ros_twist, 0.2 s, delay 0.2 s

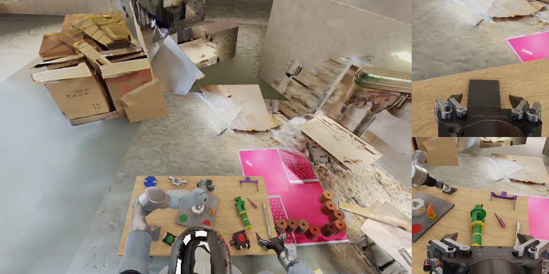R 305 -338 562, 80 19 -57, 24 -97 1, 104. L 681 -49 373, 68 -19 -71, -26 -96 1, 83. Camera -59 1 1676, 68 -3 -74, -1 -100 2

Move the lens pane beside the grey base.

right_twist: {linear: {x: 0.000, y: 0.000, z: 0.000}, angular: {x: 0.00, y: 0.00, z: 0.00}}
right_gripper: {position: 0.104}
left_twist: {linear: {x: 0.012, y: -0.004, z: -0.011}, angular: {x: 0.00, y: 0.00, z: 0.00}}
left_gripper: {position: 0.082}
